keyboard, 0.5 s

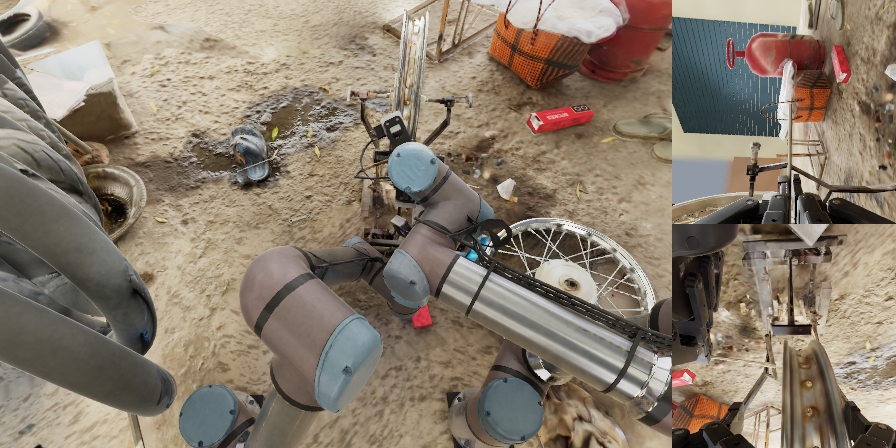R 164 699 620, 15 70 70, -99 5 16, 87. L 260 754 588, 37 5 93, 2 100 -6, 5. Camera 1092, 0 85 53, 100 0 0

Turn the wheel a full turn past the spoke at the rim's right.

R> d1 r73 w20 i4 x1 L> x5
